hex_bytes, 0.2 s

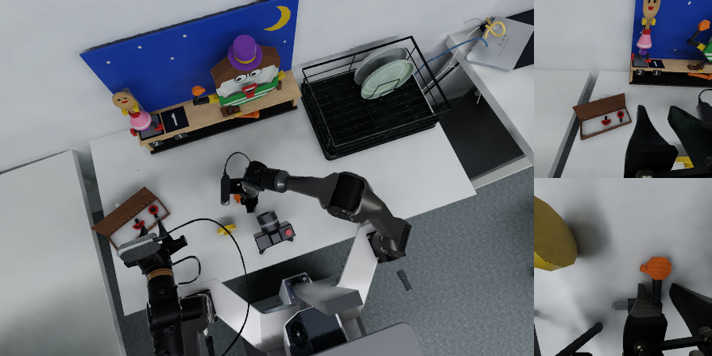R -69 1065 248, -14 99 0, -4 0 100, 35. L -282 815 108, -33 45 83, 93 1 37, 35. Camera 1080, 0 96 28, 100 0 0

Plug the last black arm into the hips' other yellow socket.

800800800800800800FFF800800800800800800A7F
